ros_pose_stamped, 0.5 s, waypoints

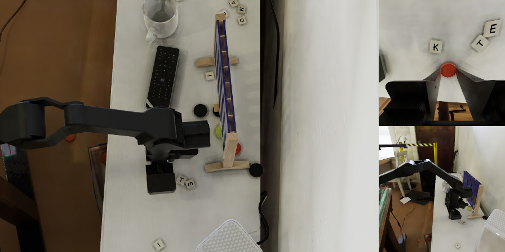R 472 -88 13, -8 1 -100, -19 -98 0, 28. Camera 437 -463 1430, 9 29 -95, 96 -29 0
pose: {position: {x: 0.4723, y: -0.0876, z: 0.0133}, orientation: {x: -0.995, y: 0.096, z: 0.038, w: 0.001}}
gripper: {position: 0.0278}

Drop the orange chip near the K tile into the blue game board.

pose: {position: {x: 0.4706, y: -0.0864, z: 0.0442}, orientation: {x: -0.995, y: 0.096, z: -0.004, w: -0.004}}
gripper: {position: 0.0228}
